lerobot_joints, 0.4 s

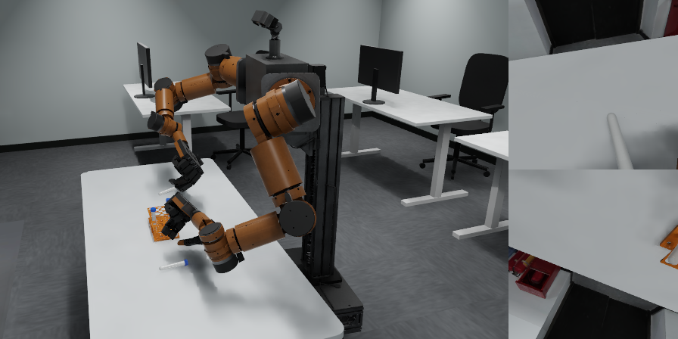R joints 159 -56 -16 90 -145 -21 -24, 428 -111 119, 65 2 -76, -22 -95 -21, 20, tips -96 -79 143, -93 -109 144, -59 -112 139, -37 -90 43, -19 -109 35. L joints -65 -75 -101 93 -117 -68 -20, 470 272 73, 58 7 -81, 54 -78 32, 41, tips -95 77 146, -99 120 152, -73 135 148, -37 91 42, -19 109 35. Torso joints 583. Base. Head 0 60. Camera 546 1802 886, -22 -91 -34, -97 23 0
{"right_j1.pos": 159.5, "right_j2.pos": -55.7, "right_j3.pos": -16.3, "right_j4.pos": 90.1, "right_j5.pos": -144.5, "right_j6.pos": -21.0, "right_j7.pos": -23.9, "right_grip.pos": 13, "right_thumb_x.pos": -96.2, "right_thumb_y.pos": -79.4, "right_thumb_z.pos": 143.3, "right_index_x.pos": -93.1, "right_index_y.pos": -109.2, "right_index_z.pos": 143.7, "right_middle_x.pos": -58.9, "right_middle_y.pos": -111.8, "right_middle_z.pos": 139.1, "right_ring_x.pos": -36.9, "right_ring_y.pos": -90.0, "right_ring_z.pos": 42.9, "right_little_x.pos": -18.8, "right_little_y.pos": -109.0, "right_little_z.pos": 34.9, "left_j1.pos": -64.9, "left_j2.pos": -74.8, "left_j3.pos": -100.7, "left_j4.pos": 92.7, "left_j5.pos": -117.3, "left_j6.pos": -68.1, "left_j7.pos": -20.4, "left_grip.pos": 27, "left_thumb_x.pos": -95.3, "left_thumb_y.pos": 76.7, "left_thumb_z.pos": 146.3, "left_index_x.pos": -98.7, "left_index_y.pos": 119.6, "left_index_z.pos": 151.7, "left_middle_x.pos": -73.4, "left_middle_y.pos": 134.9, "left_middle_z.pos": 148.4, "left_ring_x.pos": -37.2, "left_ring_y.pos": 90.7, "left_ring_z.pos": 42.0, "left_little_x.pos": -18.6, "left_little_y.pos": 109.1, "left_little_z.pos": 34.7, "t1.pos": 582.7, "forward.pos": 0.0, "left.pos": 0.0, "turn_left.pos": 0.0, "pan.pos": 0.0, "tilt.pos": 59.9}

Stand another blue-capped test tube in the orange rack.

{"right_j1.pos": 159.5, "right_j2.pos": -55.7, "right_j3.pos": -16.3, "right_j4.pos": 90.1, "right_j5.pos": -144.5, "right_j6.pos": -21.0, "right_j7.pos": -23.9, "right_grip.pos": 12, "right_thumb_x.pos": -96.3, "right_thumb_y.pos": -79.4, "right_thumb_z.pos": 143.3, "right_index_x.pos": -93.1, "right_index_y.pos": -109.3, "right_index_z.pos": 144.0, "right_middle_x.pos": -58.9, "right_middle_y.pos": -111.9, "right_middle_z.pos": 139.1, "right_ring_x.pos": -37.0, "right_ring_y.pos": -90.2, "right_ring_z.pos": 43.0, "right_little_x.pos": -19.2, "right_little_y.pos": -109.4, "right_little_z.pos": 34.4, "left_j1.pos": -57.0, "left_j2.pos": -65.6, "left_j3.pos": -106.6, "left_j4.pos": 98.6, "left_j5.pos": -106.9, "left_j6.pos": -79.9, "left_j7.pos": -9.4, "left_grip.pos": 27, "left_thumb_x.pos": -95.8, "left_thumb_y.pos": 77.3, "left_thumb_z.pos": 145.7, "left_index_x.pos": -98.8, "left_index_y.pos": 119.7, "left_index_z.pos": 151.7, "left_middle_x.pos": -73.5, "left_middle_y.pos": 135.2, "left_middle_z.pos": 148.5, "left_ring_x.pos": -37.2, "left_ring_y.pos": 90.8, "left_ring_z.pos": 42.3, "left_little_x.pos": -18.6, "left_little_y.pos": 109.1, "left_little_z.pos": 34.9, "t1.pos": 582.7, "forward.pos": 0.0, "left.pos": 0.0, "turn_left.pos": 0.2, "pan.pos": 0.0, "tilt.pos": 59.8}
